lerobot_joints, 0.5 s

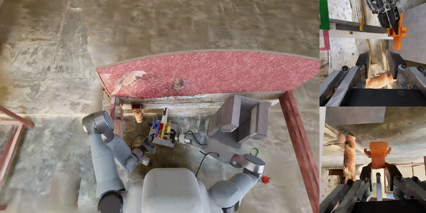R joints -27 44 -49 87 -143 -4 23, 417 11 193, 24 84 -49, -96 27 -1, 22. L joints 148 71 -40 -121 -48 19 -68, 395 67 266, 69 -47 -55, -55 15 -82, 30. Camera 53 30 1549, 40 -1 -91, -1 -100 0
{"right_j1.pos": -27.0, "right_j2.pos": 44.2, "right_j3.pos": -48.6, "right_j4.pos": 86.6, "right_j5.pos": -143.2, "right_j6.pos": -3.6, "right_j7.pos": 22.6, "right_grip.pos": 21, "left_j1.pos": 148.3, "left_j2.pos": 71.3, "left_j3.pos": -40.2, "left_j4.pos": -120.8, "left_j5.pos": -48.3, "left_j6.pos": 18.7, "left_j7.pos": -67.9, "left_grip.pos": 29}

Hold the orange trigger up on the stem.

{"right_j1.pos": -26.1, "right_j2.pos": 42.9, "right_j3.pos": -48.2, "right_j4.pos": 89.5, "right_j5.pos": -142.6, "right_j6.pos": -0.9, "right_j7.pos": 22.4, "right_grip.pos": 0, "left_j1.pos": 148.3, "left_j2.pos": 71.3, "left_j3.pos": -40.2, "left_j4.pos": -120.8, "left_j5.pos": -48.3, "left_j6.pos": 18.7, "left_j7.pos": -67.9, "left_grip.pos": 28}
